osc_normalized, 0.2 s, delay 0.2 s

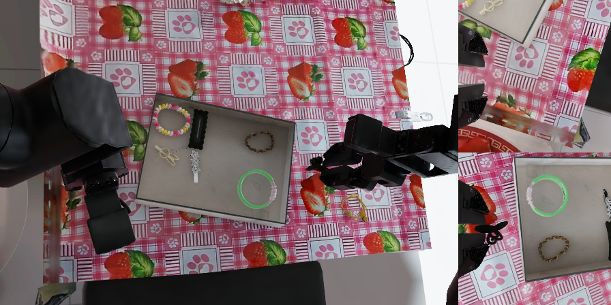R 290 -183 82, 9 29 -95, 95 -30 0, 11. L 285 243 104, 0 0 -100, -26 97 0, 22. Camera 154 212 858, 21 -25 -95, -8 -97 23

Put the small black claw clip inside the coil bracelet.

[0.058, 0.169, -0.006, 0.007, 0.002, -0.035, 1.00, 0.000, 0.000, 0.000, 0.000, 0.000, 0.000, 0.50]
